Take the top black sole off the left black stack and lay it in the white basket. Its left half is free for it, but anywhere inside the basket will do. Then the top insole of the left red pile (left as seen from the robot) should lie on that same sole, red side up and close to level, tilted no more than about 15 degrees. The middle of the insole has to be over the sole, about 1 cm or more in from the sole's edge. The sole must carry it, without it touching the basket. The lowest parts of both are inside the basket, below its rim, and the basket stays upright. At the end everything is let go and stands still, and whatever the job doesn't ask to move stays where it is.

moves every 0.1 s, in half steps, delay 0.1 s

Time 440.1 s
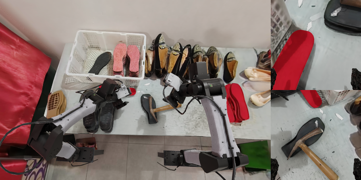C567 R542668319455586524549502587094 L487711331556576533541509409091

L528504522513504489500
L526506520513506491500
L523506516511508493500
L521500512511508493500
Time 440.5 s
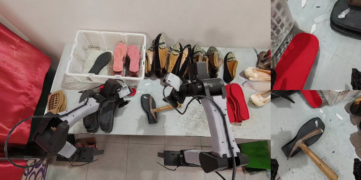C567 R542668319455586524549502587094 L489715334557575535543510410091

L521498510511508493500
L521496510511508493500
L519500511511508493500
L519496509509508493500
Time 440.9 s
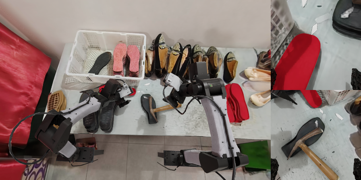C567 R542668319455586524549502587094 L490718336557574535543510410091

L517494509509508493500
L517492507509508493500
L517490507509508493500
L515486507511508493500
